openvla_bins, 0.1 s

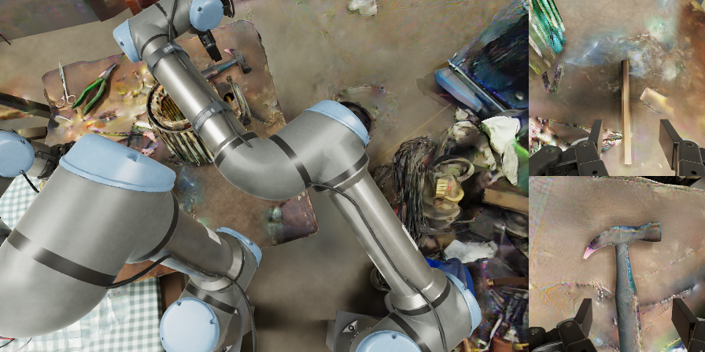R -144 -360 1055, 21 28 94, 40 85 -34, 70. L -380 23 940, 62 31 72, -11 94 -31, 50. Camera 978, -7 -32 -94

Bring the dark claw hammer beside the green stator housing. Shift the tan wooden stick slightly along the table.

done
